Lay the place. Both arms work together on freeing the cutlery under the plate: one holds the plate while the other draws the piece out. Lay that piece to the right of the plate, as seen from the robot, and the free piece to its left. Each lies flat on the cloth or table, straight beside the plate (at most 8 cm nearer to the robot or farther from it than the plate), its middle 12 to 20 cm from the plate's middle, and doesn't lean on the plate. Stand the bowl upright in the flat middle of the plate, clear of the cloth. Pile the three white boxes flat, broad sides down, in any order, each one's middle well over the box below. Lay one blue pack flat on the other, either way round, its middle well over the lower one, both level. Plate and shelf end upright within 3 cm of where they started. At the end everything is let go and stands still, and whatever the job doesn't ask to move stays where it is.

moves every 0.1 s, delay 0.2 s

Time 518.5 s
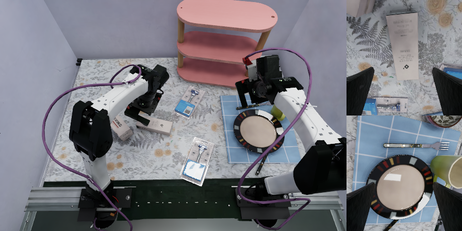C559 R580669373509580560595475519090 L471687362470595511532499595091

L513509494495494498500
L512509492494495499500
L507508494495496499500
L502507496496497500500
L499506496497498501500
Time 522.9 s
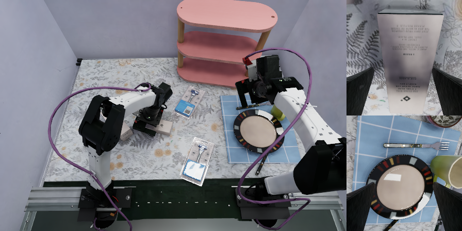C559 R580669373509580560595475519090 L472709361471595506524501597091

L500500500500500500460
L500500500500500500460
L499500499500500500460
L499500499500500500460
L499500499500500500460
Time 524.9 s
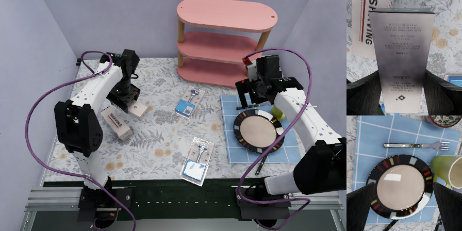C559 R580669373509580560595475519090 L446679368475596511555505584056

L465506493508519498490
L468512493508518498490
L479508499508514499490
L488509506509510499490
L496511511510507499490
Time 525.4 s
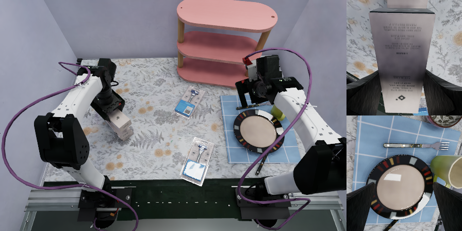C559 R580669373509580560595475519090 L431684359480597512569505572056

L498515510509505499490
L497512509508503499490
L497507511509501500490
L498505511509500500490
L499506509508500500490
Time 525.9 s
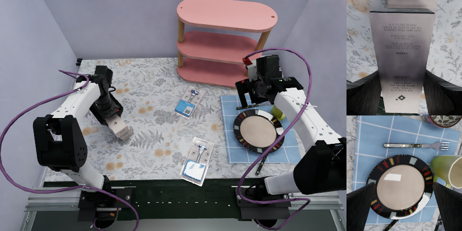C559 R580669373509580560595475519090 L430690359482597514574504567056

L499506508507500500490
L499507508506500500490
L499508508505500500490
L499505508505499501490
L499502507505499502490
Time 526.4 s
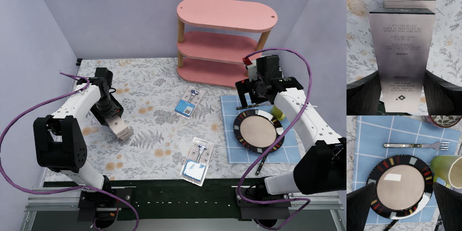C559 R580669373509580560595475519090 L430692360482597516574503567056

L499502507504499502490
L499502506504499501490
L499502505504499501490
L499502506504499501490
L499502506504499502490
L499502506504499501490
L499502505504499501490
L499502506504499501490
L499502506504499501490
L499502506504499501490
L499502506504499501490
L499502506504499501490
L499502505503499502490
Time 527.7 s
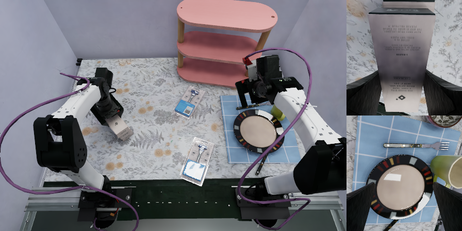C559 R580669373509580560595475519090 L430692360482597517574502567056

L499501504503499502490
L499500503503499501490
L498500503
L498500503
L499500503
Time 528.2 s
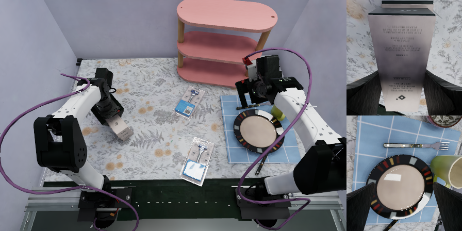C559 R580669373509580560595475519090 L430692361482597518574502567056

L499500503
L499500503
L499500503
L499500503
L499500503
L499500503
L499500503
R491504490500503501460 L499500503501499501520
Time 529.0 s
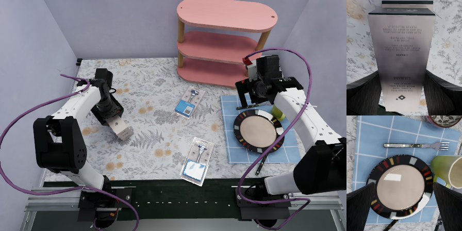C559 R580669373509580560595475519090 L430692361482596519574501567056

R481508479501506502460 L498500503501499501520
R473512469501509503470 L498500502501499501519
R469511465502511503500
R472507467503513504500 L501499494497501500500
R475509467503516504500 L502499492496501499500
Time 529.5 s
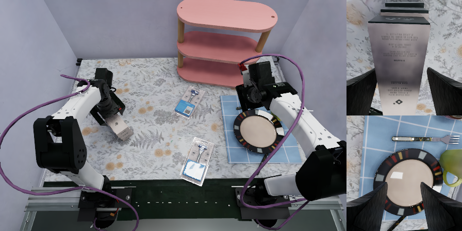C559 R572673366509580559596477518050 L429693363479595523573499569075

R477512464501517503500 L502499491495501499500
R478513464501517503500 L502499491495501499500
R478512464502517503500 L503494490495502499500
R479512465503517503500 L503489490495502498500
R481511467504517502500 L503485489495502498500
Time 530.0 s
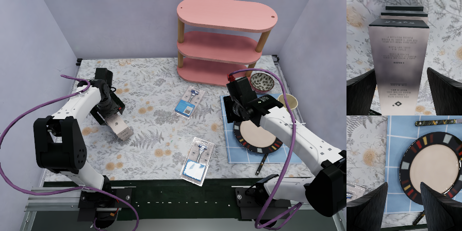C559 R559677354511580559598482507050 L429693364479595523572499569075

R482512468504518501500 L503479489495502498500
R482514468504518500500 L503472491496502498500
R484516470503518499500 L503469492497502498500
R482515471504518500500 L504466490497502498500
R480511473505518501500 L504464488497502498500
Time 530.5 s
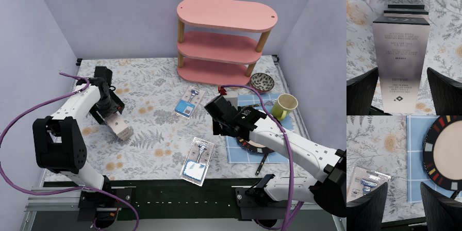C559 R545680342513578561599487495050 L429689364478595522572500569075

R477504475507518503500 L504461487497502498500
R476501476508517503500 L504457487497502498500
R475500477509517503500 L504455485496502498500
R478501478509517502500 L504456484495502498500
R489500486508514500500 L504467482494502498500
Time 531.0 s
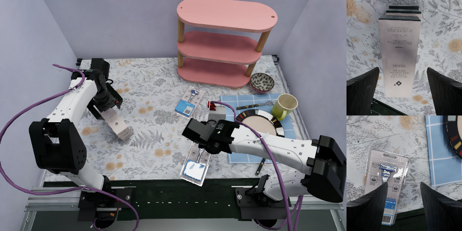C559 R533685330517578561598492482050 L429679365479595524572499569075

R493498489508513500500 L504480482494502498500
R496496492508511500500 L504491482493502498500
R494496491507509499500 L504494485494502498500
R494497491506507498500 L504494487495502498500
R497497494506506497500 L504494488495502498500
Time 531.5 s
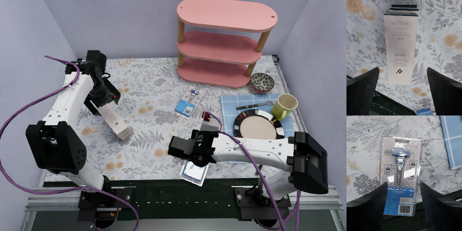C559 R525688323521576562596498471050 L429673364479595523572499569075

R500495496506506497500 L504495488495502498500
R501495497506504496500 L504495488495502498500
R501494498506504496500 L503495489495502498500
R501495498506503496500 L503496489495502498500
R503494500505502496500 L503496489495502498500
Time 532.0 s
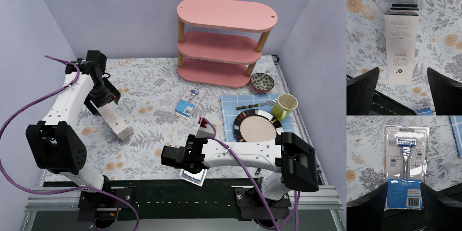C559 R521689320523575562594500465050 L429673364479595523572499569075

R506495502504502496500 L504496489495502498500
R508496504503502496500 L504496489495502498500
R508496504502501496500 L503496489495502498500
R508496504502501496500 L503496489495502498500
R508495503502500496500 L503496489495502498500
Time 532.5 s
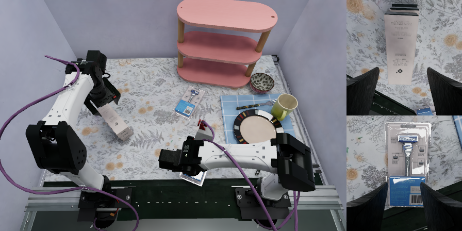C559 R520689319523575562593502463050 L429673364479595523572499569075

R508496503502500496500 L504496489495502498500
R508496503502500496500 L504496489495502498500
R508496503502500496500 L504496490496502498500
R508496503502500496500 L503495491496502498500
R508496503502500496500 L503495491496502498500
R508496503502500496500 L503495491496502498500
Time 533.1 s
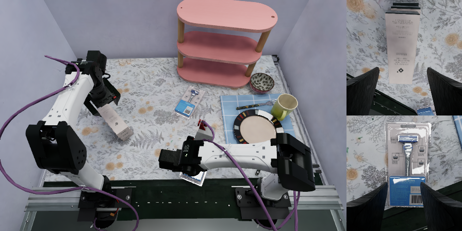C559 R520689319523575562593502463050 L429673363478595522572500569075

R507496503502500496500 L504495491497502498500
R506496502502500496500 L504495492497502498500
R504497502502500498500 L504495493497502498500
R502497502 L503495494498502498500
R501498502 L503495495498502498500
R500498501 L504495496
